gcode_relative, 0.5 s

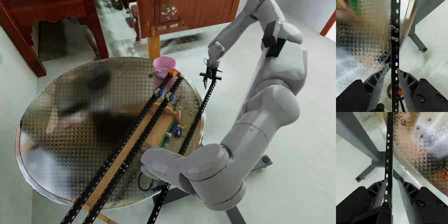R 265 -297 44, -6 38 -92, 100 0 -7, 24. L 262 392 43, -6 -6 -100, -100 -2 7, 28. Camera 120 640 940, 26 -56 -78, -91 -42 0

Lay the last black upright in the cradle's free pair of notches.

T1 G91 G1 X-1.3 Y5.5 Z-13.2
T2 G91 G1 X-1.3 Y-0.6 Z-14.5 A0.1 B0.1 C0.0 S28.2
